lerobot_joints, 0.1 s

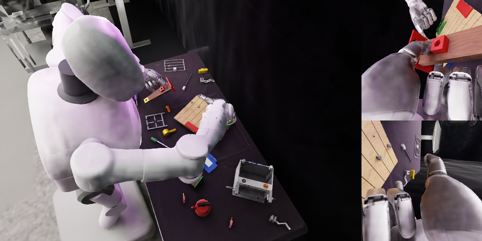R joints 88 -14 -17 54 -18 14 -17, 524 92 128, -38 81 -44, -69 6 72, 67, tips -61 -55 199, -57 -135 199, -27 -77 97, -7 -80 91, 11 -88 81. L joints 105 -82 -49 115 8 -10 5, 381 224 155, 35 -93 -9, 35 22 -91, 11, tips -44 85 189, -44 104 190, -27 77 97, -6 80 92, 12 87 83. Camera 120 -559 1063, 22 52 -83, 92 -40 -1
{"right_j1.pos": 87.9, "right_j2.pos": -13.5, "right_j3.pos": -16.5, "right_j4.pos": 53.8, "right_j5.pos": -18.0, "right_j6.pos": 14.1, "right_j7.pos": -16.9, "right_grip.pos": 71, "right_thumb_x.pos": -60.7, "right_thumb_y.pos": -55.3, "right_thumb_z.pos": 198.7, "right_index_x.pos": -57.4, "right_index_y.pos": -134.9, "right_index_z.pos": 199.0, "right_middle_x.pos": -27.0, "right_middle_y.pos": -77.2, "right_middle_z.pos": 96.5, "right_ring_x.pos": -6.6, "right_ring_y.pos": -79.9, "right_ring_z.pos": 91.0, "right_little_x.pos": 11.0, "right_little_y.pos": -88.0, "right_little_z.pos": 81.0, "left_j1.pos": 104.7, "left_j2.pos": -82.4, "left_j3.pos": -48.8, "left_j4.pos": 115.0, "left_j5.pos": 8.5, "left_j6.pos": -10.1, "left_j7.pos": 4.8, "left_grip.pos": 11, "left_thumb_x.pos": -43.8, "left_thumb_y.pos": 85.1, "left_thumb_z.pos": 189.3, "left_index_x.pos": -44.3, "left_index_y.pos": 103.7, "left_index_z.pos": 189.9, "left_middle_x.pos": -27.2, "left_middle_y.pos": 77.1, "left_middle_z.pos": 97.2, "left_ring_x.pos": -6.5, "left_ring_y.pos": 80.5, "left_ring_z.pos": 92.4, "left_little_x.pos": 12.0, "left_little_y.pos": 87.4, "left_little_z.pos": 83.2}

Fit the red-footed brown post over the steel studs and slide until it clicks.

{"right_j1.pos": 87.8, "right_j2.pos": -13.5, "right_j3.pos": -16.5, "right_j4.pos": 53.7, "right_j5.pos": -18.0, "right_j6.pos": 14.1, "right_j7.pos": -16.9, "right_grip.pos": 75, "right_thumb_x.pos": -60.6, "right_thumb_y.pos": -55.3, "right_thumb_z.pos": 198.7, "right_index_x.pos": -57.1, "right_index_y.pos": -134.3, "right_index_z.pos": 199.0, "right_middle_x.pos": -27.0, "right_middle_y.pos": -77.2, "right_middle_z.pos": 96.6, "right_ring_x.pos": -6.6, "right_ring_y.pos": -79.9, "right_ring_z.pos": 90.9, "right_little_x.pos": 11.0, "right_little_y.pos": -88.0, "right_little_z.pos": 80.9, "left_j1.pos": 100.8, "left_j2.pos": -78.0, "left_j3.pos": -47.3, "left_j4.pos": 112.9, "left_j5.pos": 24.3, "left_j6.pos": -4.8, "left_j7.pos": 8.7, "left_grip.pos": 0, "left_thumb_x.pos": -43.7, "left_thumb_y.pos": 85.2, "left_thumb_z.pos": 189.2, "left_index_x.pos": -44.3, "left_index_y.pos": 103.7, "left_index_z.pos": 189.9, "left_middle_x.pos": -27.2, "left_middle_y.pos": 77.1, "left_middle_z.pos": 97.2, "left_ring_x.pos": -6.5, "left_ring_y.pos": 80.5, "left_ring_z.pos": 92.4, "left_little_x.pos": 12.0, "left_little_y.pos": 87.4, "left_little_z.pos": 83.1}
